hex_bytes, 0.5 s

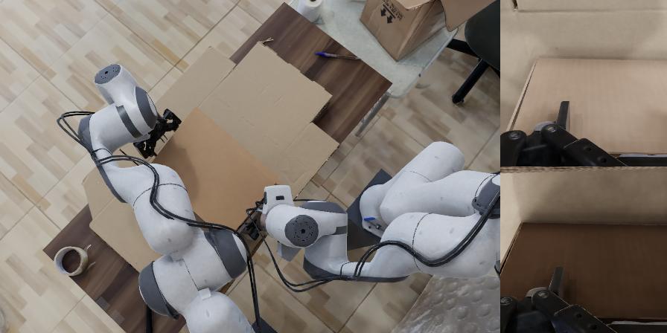R 23 1230 169, -25 94 24, -67 1 -75, 88. L -246 1231 372, 25 94 -23, 66 1 75, 88. Camera 1375, 0 97 24, 100 0 0

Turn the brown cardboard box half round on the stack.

6A15D986567E8013EF00080C4FE7E968C7F23EB000
